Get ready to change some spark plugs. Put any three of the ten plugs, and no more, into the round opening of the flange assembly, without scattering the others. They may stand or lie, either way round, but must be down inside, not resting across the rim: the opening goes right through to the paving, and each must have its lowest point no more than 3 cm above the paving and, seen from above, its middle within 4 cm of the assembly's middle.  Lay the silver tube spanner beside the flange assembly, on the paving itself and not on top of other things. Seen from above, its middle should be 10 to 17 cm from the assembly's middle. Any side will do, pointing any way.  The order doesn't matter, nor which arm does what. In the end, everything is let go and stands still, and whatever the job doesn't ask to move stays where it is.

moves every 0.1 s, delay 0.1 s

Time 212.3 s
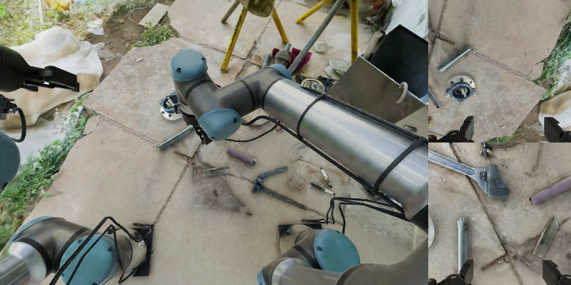C566 R490656328500600500560500420087 L413597328499590544400500499088

done
